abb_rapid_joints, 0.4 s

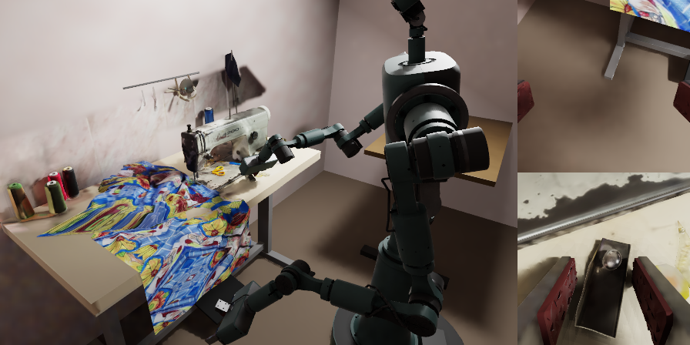R joints 149 -106 33 48 -7 -91 -88, 665 -232 11, 47 -40 -79, -65 -76 0, 32. L joints -82 -89 104 -103 18 44 -21, 553 418 -120, 66 1 -75, 0 -100 -2, 86. Base. Camera 254 1011 690, 26 -85 -45, -96 -29 0
T_ROB_R: MoveAbsJ [149.2,-106.0,33.0,48.4,-6.8,-91.1,-87.8], vmax, fine, tool0;
T_ROB_R: g_MoveTo 32.1;
T_ROB_L: MoveAbsJ [-82.2,-88.7,104.4,-102.9,18.2,44.3,-21.0], vmax, fine, tool0;
T_ROB_L: g_MoveTo 86.0;
Set_base [0.0,0.0,0.0];

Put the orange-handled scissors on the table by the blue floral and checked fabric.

T_ROB_R: MoveAbsJ [149.2,-106.0,33.0,48.7,-6.8,-91.5,-87.8], vmax, fine, tool0;
T_ROB_R: g_MoveTo 35.7;
Set_base [-0.1,0.0,0.0];
